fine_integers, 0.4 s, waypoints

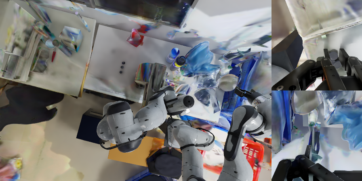R 341 -473 374, 49 0 -87, 0 100 1, 88. L 203 -152 73, -1 0 -100, 97 -26 -1, 23. Camera 145 144 1326, 8 1 -100, 18 -98 0
34107,-47284,37373,17,26283,67,8780,20273,-15150,7311,-24859,-19079,66,2317

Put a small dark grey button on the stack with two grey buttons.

34127,-47309,37375,12,26282,64,8780,20277,-15206,7431,-24861,-19076,65,0
